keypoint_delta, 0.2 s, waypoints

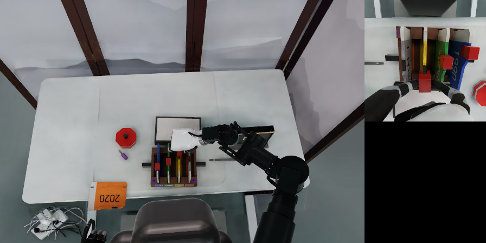R 7 1108 399, -3 99 -10, -100 -3 -5, 16, tips -29 133 182, -35 167 190, -34 130 137, -57 132 135, -75 133 133. L -328 1241 163, -17 0 98, 0 100 0, 29, tips 48 127 182, 54 172 190, 48 129 136, 70 131 131, 89 132 128. Camera 1275, 2 90 43, 100 -2 0

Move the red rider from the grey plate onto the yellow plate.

R500519501484499499516500501t500500500 L499501500502503500502493499t499502499i500499500l500500500
